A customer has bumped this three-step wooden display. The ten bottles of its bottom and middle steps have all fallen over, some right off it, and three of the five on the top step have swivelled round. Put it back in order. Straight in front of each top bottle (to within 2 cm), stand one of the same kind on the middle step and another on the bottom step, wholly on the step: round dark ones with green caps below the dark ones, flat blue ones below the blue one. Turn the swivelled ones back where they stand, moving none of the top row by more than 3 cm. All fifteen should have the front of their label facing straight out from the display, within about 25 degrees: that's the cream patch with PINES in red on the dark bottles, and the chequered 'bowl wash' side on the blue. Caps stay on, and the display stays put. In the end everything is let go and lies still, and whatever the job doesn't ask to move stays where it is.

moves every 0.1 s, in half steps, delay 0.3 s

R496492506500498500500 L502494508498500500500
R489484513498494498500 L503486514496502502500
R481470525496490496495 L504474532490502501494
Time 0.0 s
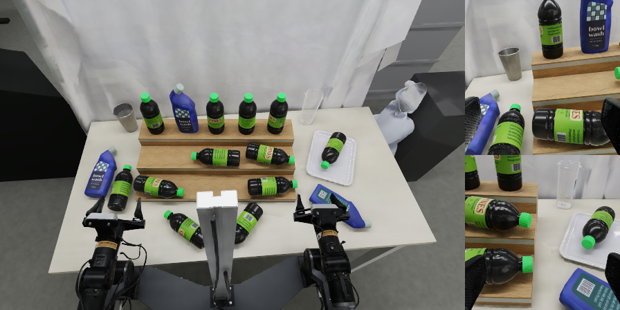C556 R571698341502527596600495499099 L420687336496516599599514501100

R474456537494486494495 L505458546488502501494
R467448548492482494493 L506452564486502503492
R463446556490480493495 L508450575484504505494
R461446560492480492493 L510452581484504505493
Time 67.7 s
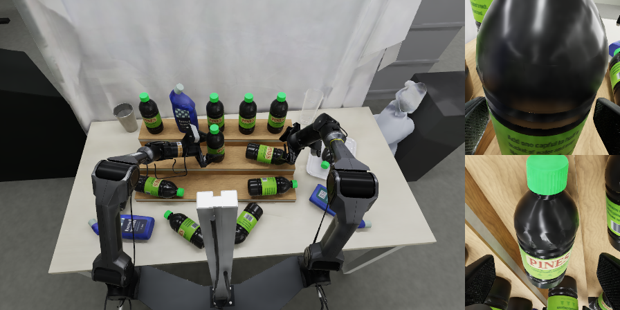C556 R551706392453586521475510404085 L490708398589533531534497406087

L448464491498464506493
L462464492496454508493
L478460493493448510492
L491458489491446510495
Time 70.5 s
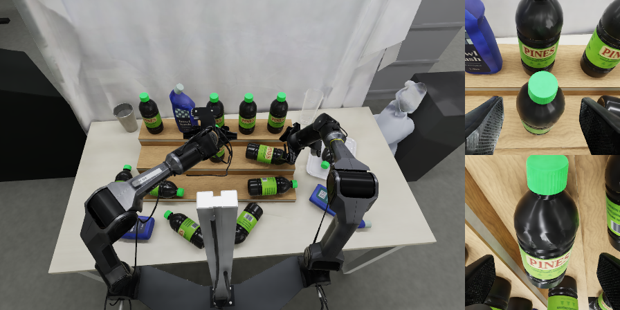C556 R551706392453586521475510404085 L488675391502567574600499498063

L502504506
L505506514502502500500
L507514524
L506522534
L506526540
L501526546
L498520540
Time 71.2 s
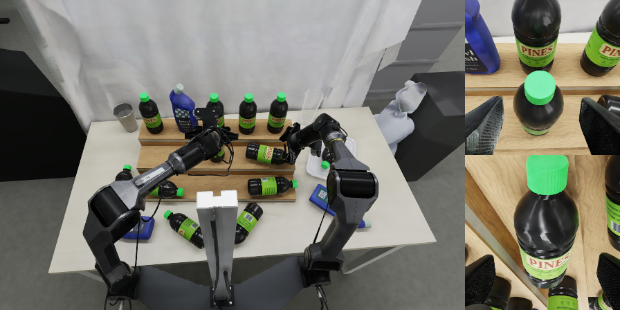C556 R551706392453586521475510404085 L489677393502568573600500498063

L498516536
L499506524
L499498516
L499494510
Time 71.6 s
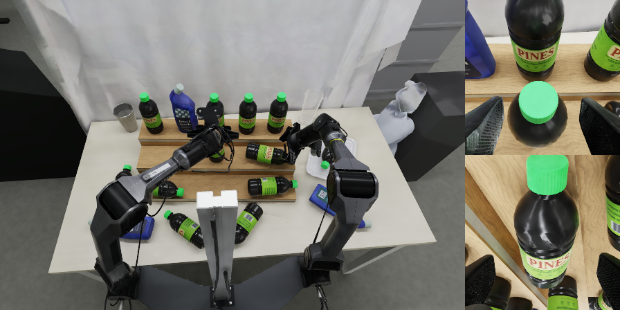C556 R551706392453586521475510404085 L489683399502568573600500498063

L500492508
L500492508504500498460
L500492508504500498460
L500494508504500498460
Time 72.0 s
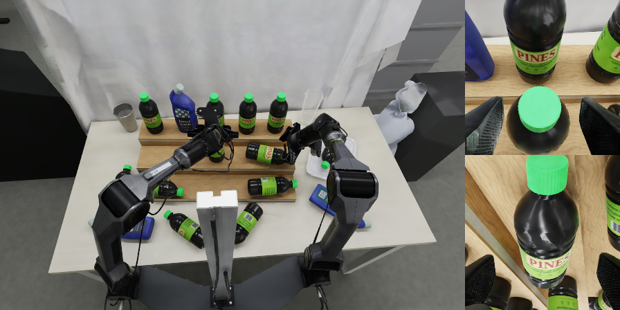C556 R551706392453586521475510404085 L489684399502568573600500497063

L500496504502500498476
L500496504502500498476
L500496504502500498476
L504488504502508498490
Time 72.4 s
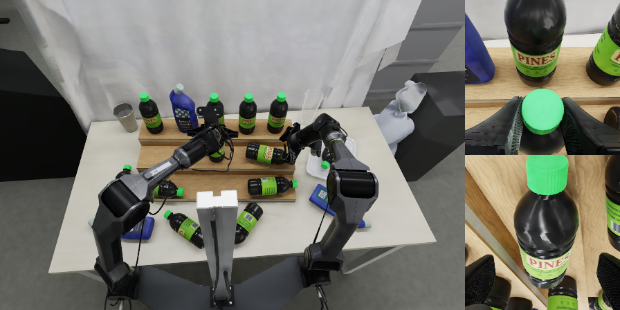C556 R551706392453586521475510404085 L489683400502567574600500497030

L508478504504514498490
L514458505508526496490
L518438503512534493490
L520430499517544491490
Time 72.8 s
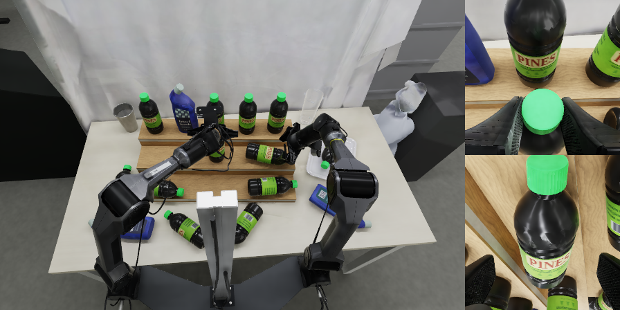C556 R551706392453586521475510404085 L489683401503567574600500496030

L524422495519550491490
L520422495519552491490
L518426495519554491490
L514432495518552493490
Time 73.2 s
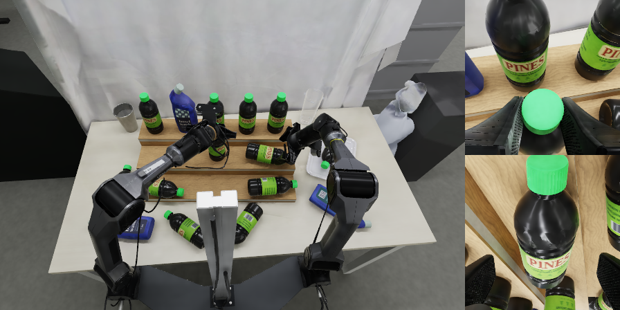C556 R551706392453586521475510404085 L491682401518567572597500475030

L512436497516550493490
L514438495516550493490
L514438495516550493490
L514442493514550493490
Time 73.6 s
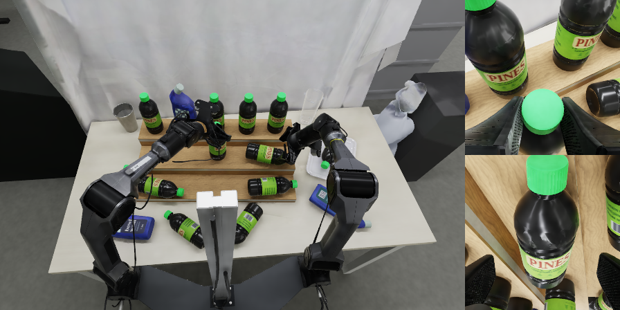C556 R551706392453586521475510404085 L491681401535568565588500452030

L514444493512550493490
L514446497510546493490
L514448497509542490490
L514446499509532490490
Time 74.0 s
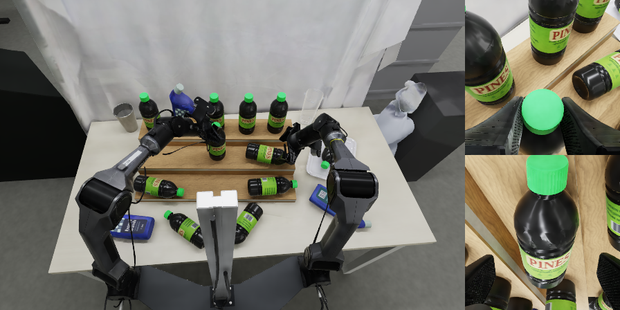C556 R551706392453586521475510404085 L491681400552567553571501429030

L512446499509524488490
L514454495509516490490
L514464493507510490490
L515472491504506492490
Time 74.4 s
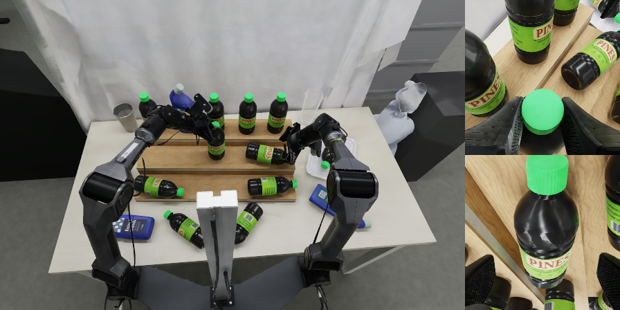C556 R551706392453586521475510404085 L491681401562568540554501416030

L515478491500504492490
L515480489500504492490
L513482489500504492490
L513480489500504492490
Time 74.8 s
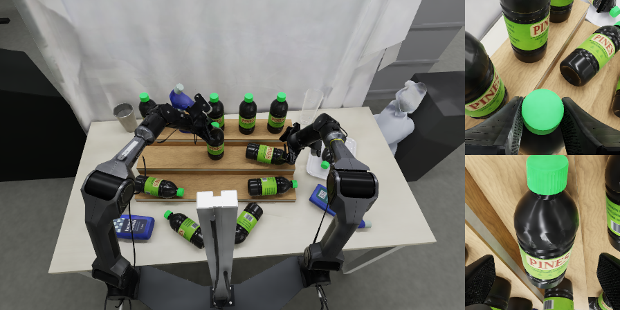C556 R551706392453586521475510404085 L490683401562569538551501414030

L513484489498504492490
L513490487498504494490
L513496487496504496490
L513500487496504496490
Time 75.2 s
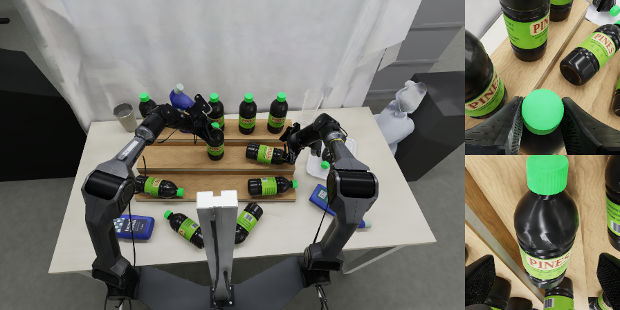C556 R551706392453586521475510404085 L490683401562568538551501414030

L513500487496504496490
L513498487496504496490
L513500487496504496532
L513500487496504496532
L513498487496504496524
L513498487496504496505
L511500487496504496500
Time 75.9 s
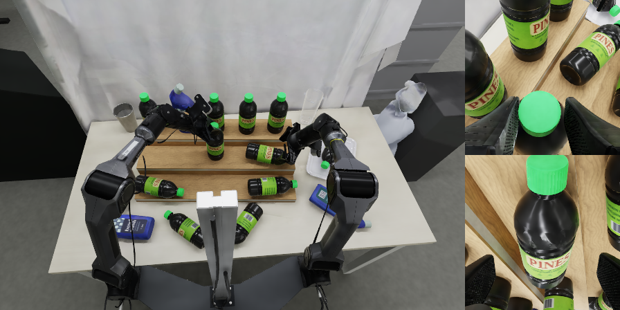C556 R551706392453586521475510404085 L490683401562568538551501414047

L507502488
L505502490
L502500492
L500498494
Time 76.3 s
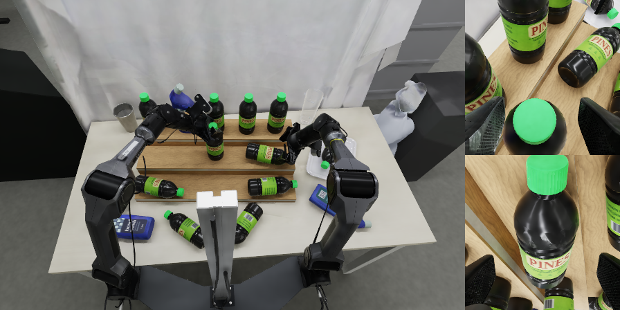C556 R551706392453586521475510404085 L491683401564567537551500414061

L500498496
hold
hold
hold
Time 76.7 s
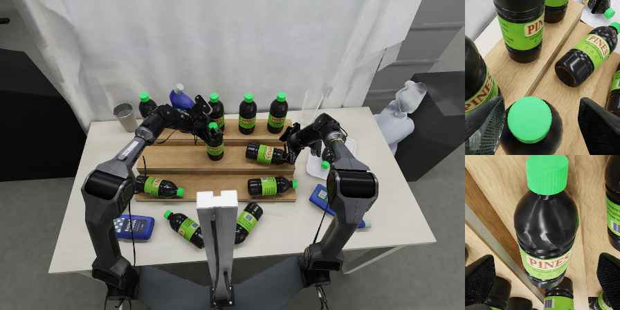C556 R551706392453586521475510404085 L491683400564568536550499413061

hold
R500510502502500500500 L496494496
R498518506 L492486492500502500500
R493536510502502500500 L477478483
R489552511 L465474478500504504500
R485562509 L447490475501508520506
R481564509 L439508473500514532506
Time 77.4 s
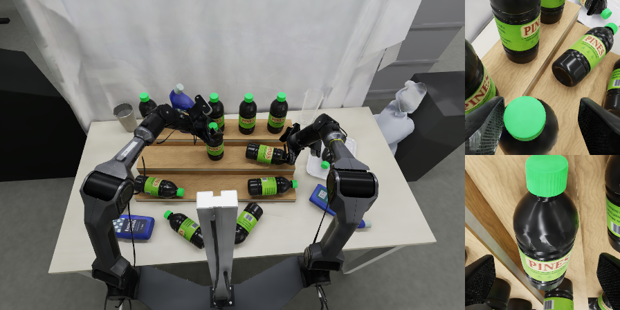C556 R551708392453586521474510404085 L491681398565568535549499413061

R482556507 L434530468500518542507
R484546505500498500500 L430540470501518546500
R490528501 L430544470501518546506
R494514500 L430550468499518546500
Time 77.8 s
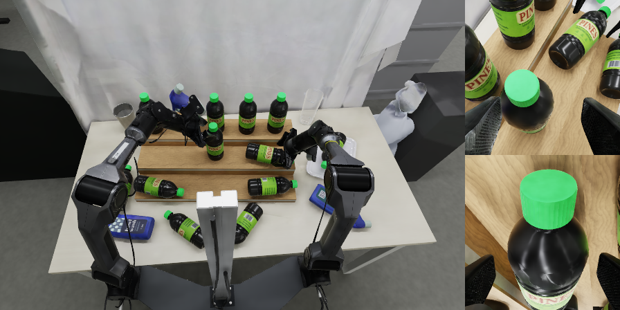C556 R549717393454586521474509404085 L484680394560574531544503410067

R494506498 L430554466497518546506
R494504498 L432554464498518544500
R496504498 L432554464496520544506
R496504498 L432554464496520544500
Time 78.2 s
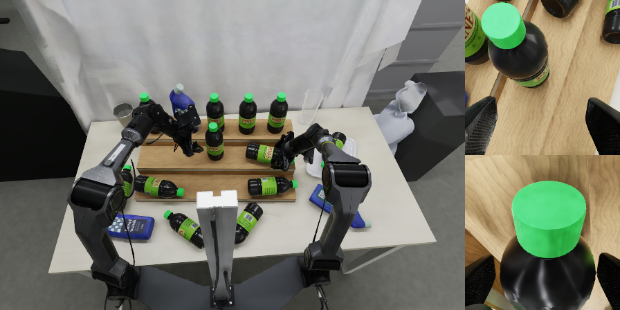C556 R548721394453586521474509404085 L474686388544586526532512406075

R496502500500500500460 L434554464496520544506
R496502500500500500460 L436552464496522544500
R498502500500500500467 L436552464496522544500
R500502500500500500473 L436552464496522544500
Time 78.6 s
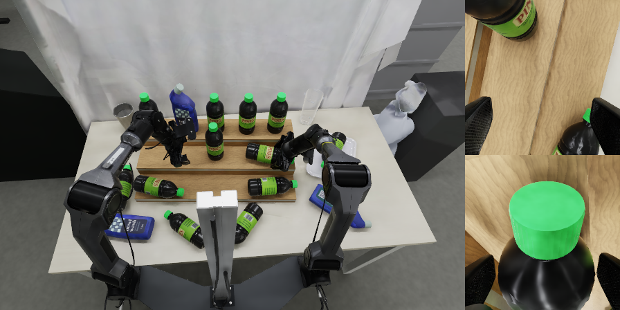C556 R548722394453586521474509404079 L463695382525595520519515403082

R500500500500500500474 L436552466494522546500
R498502500500500500474 L436552466494524546500
R498490500 L440550469494524544500
R498480500 L447546475496522538500
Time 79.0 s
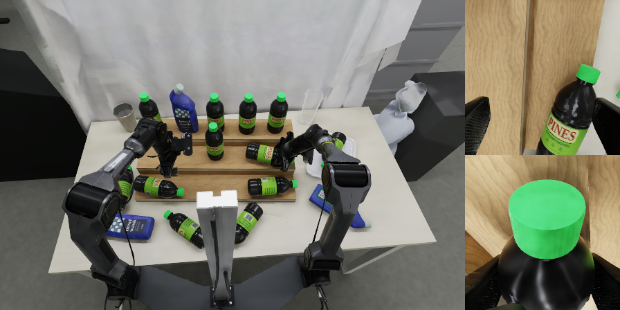C556 R548722394453586521474509404065 L452704374503599514502514401085

R498474498 L457538482496518532500
R500476500 L474522495499512520500
R500464502 L482518501501512516500
R500456502 L486520501501510516500
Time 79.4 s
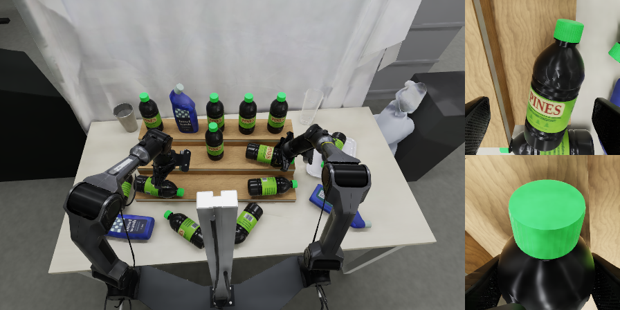C556 R548722393453586521474509404065 L444711369485598509490508401085

R500450502 L486524499499510516500
R500446506506498500490 L486524501499508514500
R499442510508500502490 L488524501499508512500
R497438514510502503490 L488524501499508512500
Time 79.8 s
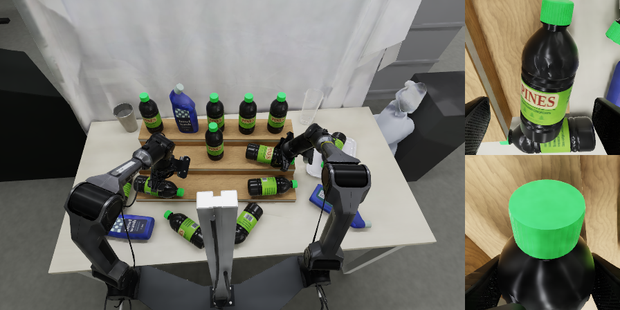C556 R548721392454587518474506404065 L441713367476597509483505402085

R499436514512502503490 L490524501499508512500
R499438514512502503490 L490524501499506512500
R499444514510500503490 L494518504499504510500
R499450514510500503490 L496514506500504506500
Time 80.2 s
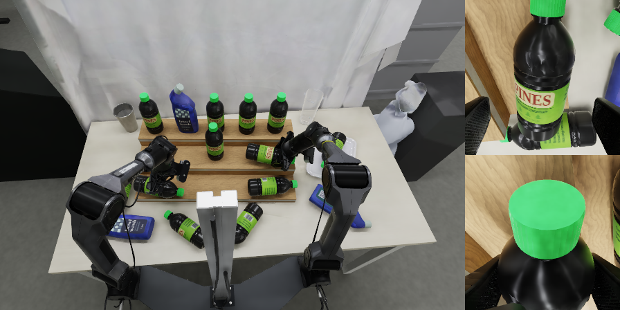C556 R548719392454587518474506404065 L439716366472595509479503402085

R501454514510500501490 L498512506
R501456512510502501490 L498510506
R501456512510502501490 L498510506
R499456514510502503490 L498510506
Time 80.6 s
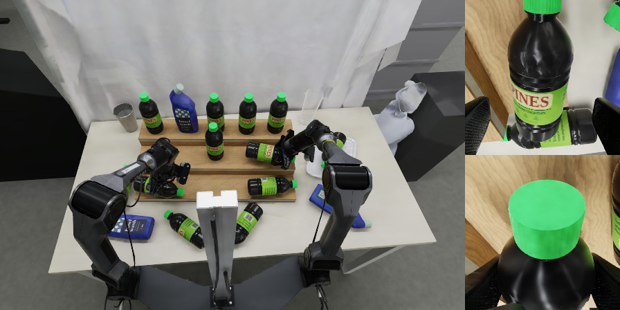C556 R547717392454587518475506403065 L438717365470595509478502403085

R499464512508500502490 L498510504
R500476508 L500506502
R500490502
hold
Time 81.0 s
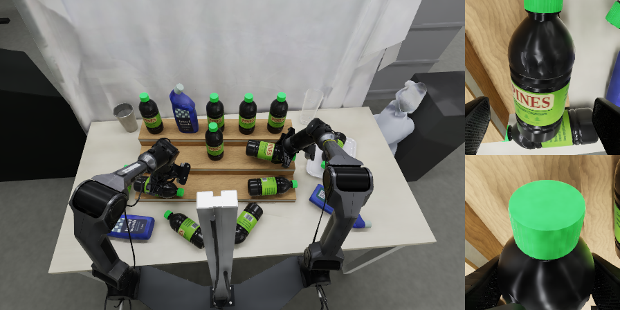C556 R547713393454586521475510404065 L438718366469595509477502403085

hold
hold
R502498502502500496490
R504494502507496490490
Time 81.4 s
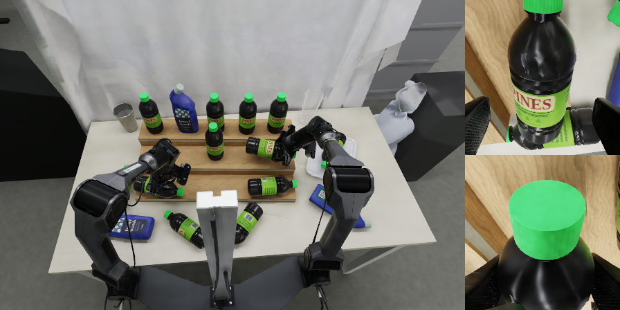C556 R547712394454586521475510404065 L438718366468594510476502403085

R504488502511490481490
R502484502518484473490
R496478506522480465490
R493474510526478461490
R491472514526476461490
R489470517528474461490
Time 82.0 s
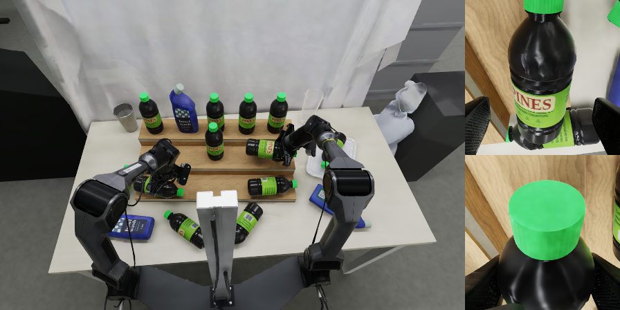C556 R547710393460589522482516403065 L438718366468594510476502403085

R487468521528474461490
R485466523530472460490
R483464525532472460490
R482462527532472460490
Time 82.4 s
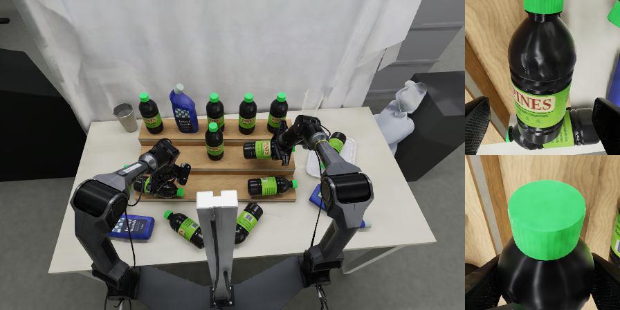C556 R545706393474593527501528404065 L438718366468594510476502403085

R480460529532472462490
R480458531532470462490
R478458531534470462490
R476456531534468462490
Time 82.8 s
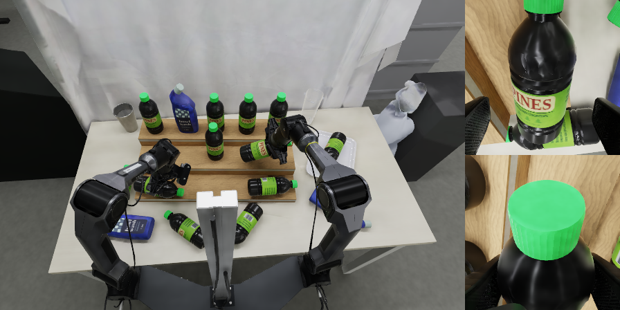C556 R541702393488593534523536410065 L438718366468594510476502403085

R474456531534468462490
R474456533534468460490
R472456533534468460490
R470458532534468460490
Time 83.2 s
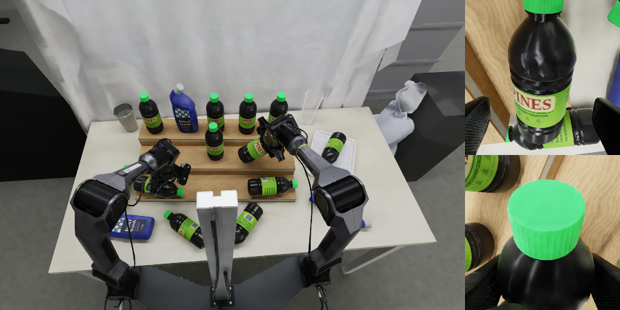C556 R538697395500590544545539420065 L438718366468594510476502403085

R470462530532468460490
R468466530530468460490
R468474528528466457490
R471482526528466455490
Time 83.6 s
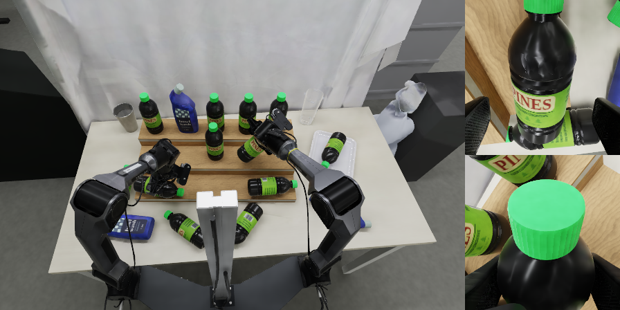C556 R533692397511581557566537435065 L438718366468594510476502403085

R471486524529466453490
R469488524527466453490
R467490524527466451490
R467490522527466451490
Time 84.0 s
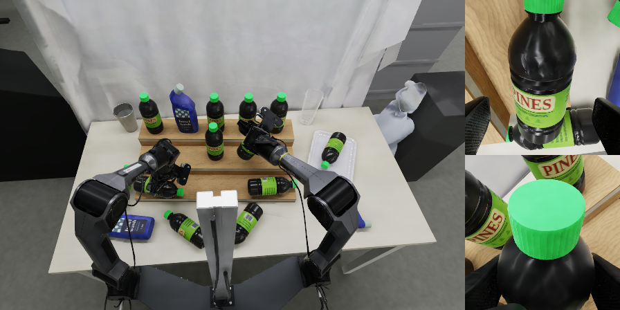C556 R529689399516573567580530448065 L438718366468594510476502403085

R467494520527466451490
R469496518527468451490
R473502515522472459490
R475506511520474465490
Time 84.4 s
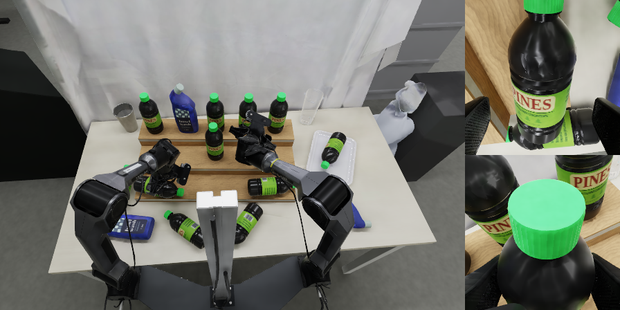C556 R524689400520560578593514466065 L438718366468594510476502403085

R483514509513482475490
R487518509511486481490
R489516509509490484490
R492514508507492488490
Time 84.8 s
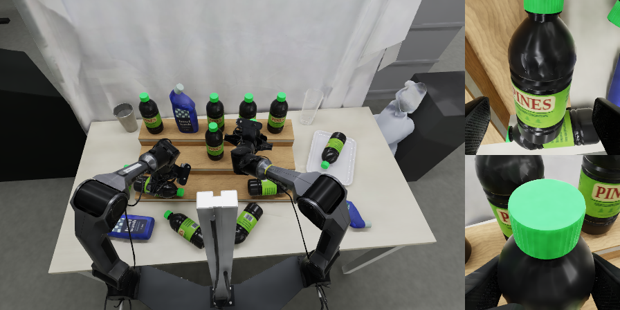C556 R522691401519552584597503476065 L438718366468594510476502403085

R492510506505492490490
R492510504502492492490
R492510504502494492490
R494510504500494492490
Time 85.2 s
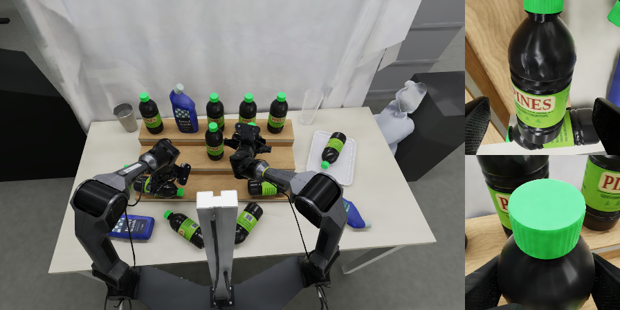C556 R521696401519551584597501477065 L438718366468594510476502403085

R496512502500496492490
R496508502503496490490
R498504504503494490490
R498504504503494490490
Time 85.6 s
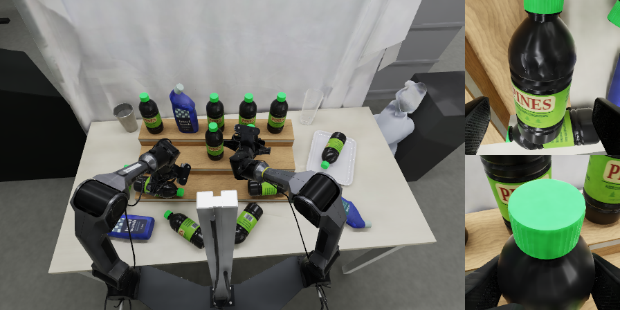C556 R520698400517553583597503478065 L438718366468594510476502403085

R498504504503494490490
R498504504503494490490
R498504504503494490490
R496504504503496490490
R498504504502496492490
R500502502502498494490
R502502502
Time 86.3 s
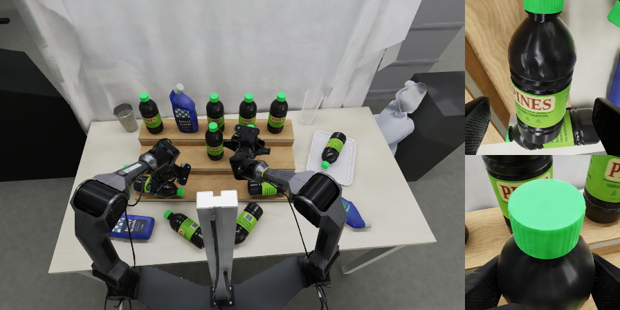C556 R520698400517552584598502479065 L438718366468594510476502403085

R504502500
R504502500
R504502500
R504502500
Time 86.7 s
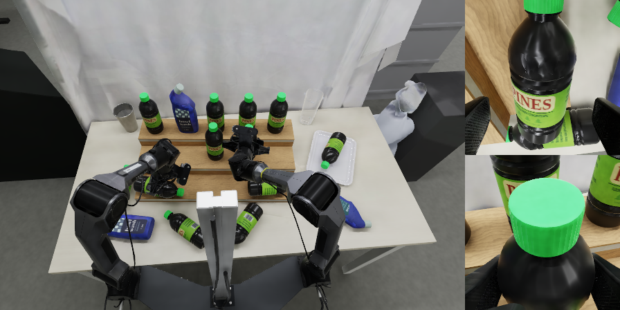C556 R519698401517551585598499481065 L438718366468594510476502403085

R504502500
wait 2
R502502498498500500524 L498510504
R502502498498500500524 L498520506502498502500
R500502498498500500518 L496538508
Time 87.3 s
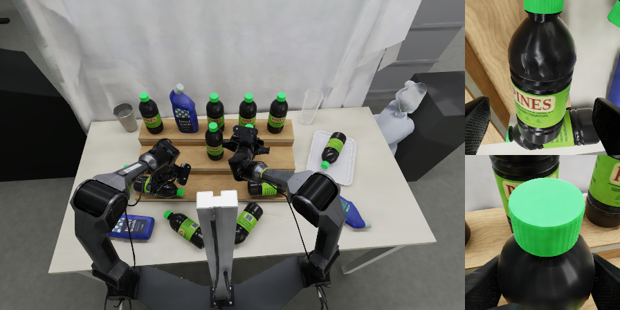C556 R519698401517551585598500481065 L438718366468594510476502403085

R496504498 L492554506
R496504498 L488562501500498502500
R496504498 L484564501
R498502494 L484554499
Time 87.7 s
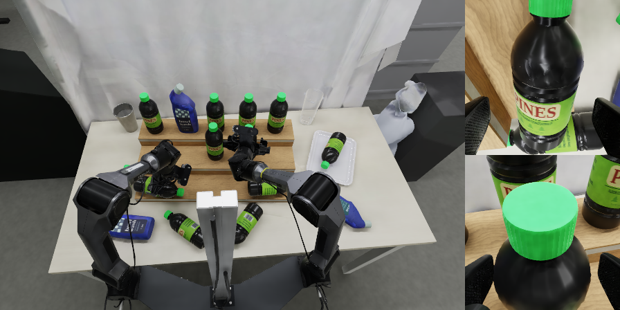C556 R520698401518550585598499480087 L438723367468594510477503403085

R499500488498502500500 L484544499498498502500
R497492478 L488526499
R498488468 L490512497
R492484460 L492504498
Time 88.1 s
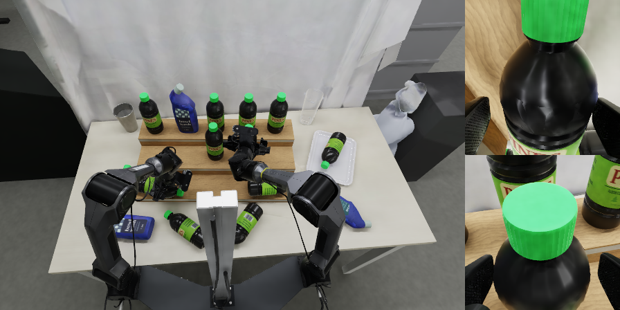C556 R520697401518550585598499480087 L437732367468594511476503403085

R491484453 L492502498
R490488459498498500500 L492502498
R492492466 L492502498
R497500478 L492502498500498502460
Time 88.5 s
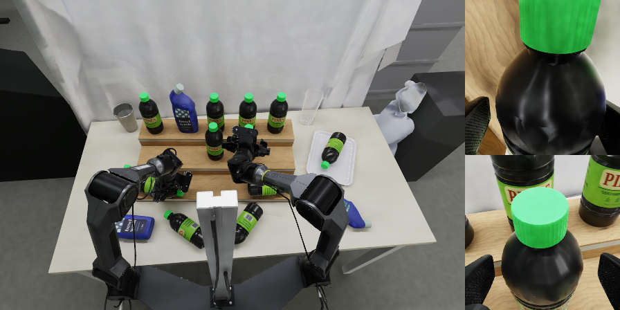C556 R519694397518550585598500479087 L437734367467594510476502403085

R499504486 L496502498500500500460
R503508490 L498500500500500500468
R500508492 L498500500500500500473
R500508492 L498500500500500500473
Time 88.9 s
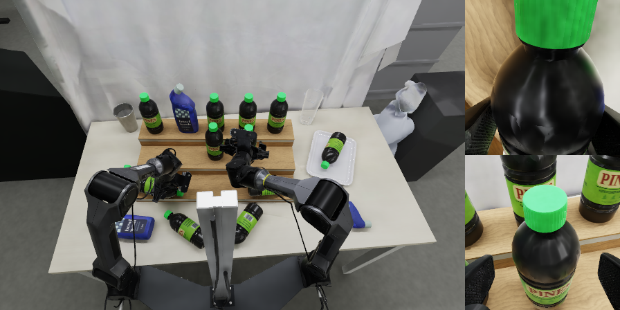C556 R517692393517550585598501480087 L436734367467594510477502403068

R500508492 L498500500500500500473
R500506494
R502504496
hold
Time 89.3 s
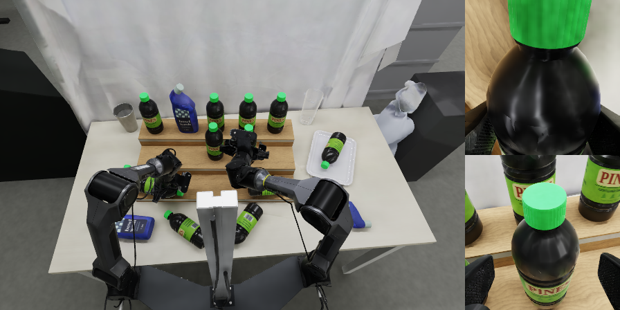C556 R517692392517550585598500480087 L436734367467594509477502403065

hold
L498486500
L498472498
L498462500
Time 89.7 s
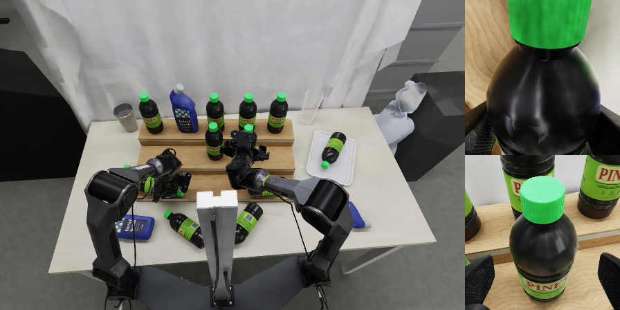C556 R518693391518550585598499480087 L436734367467594509477502403065

L500456500
L502452502
L506452506
L507452510
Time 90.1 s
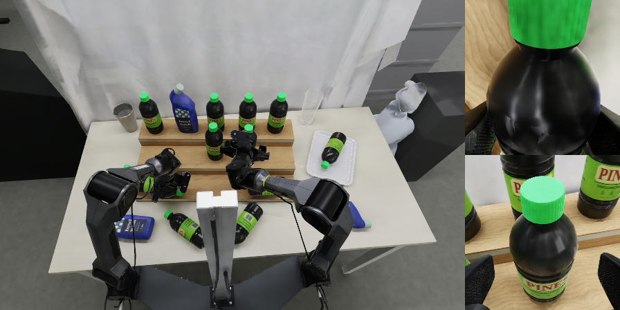C556 R518693391518550585598499480087 L435733366467594508477500403065

L509452513506500498490
L507450510506500498490
L507452510506500498490
L507458510506500500490
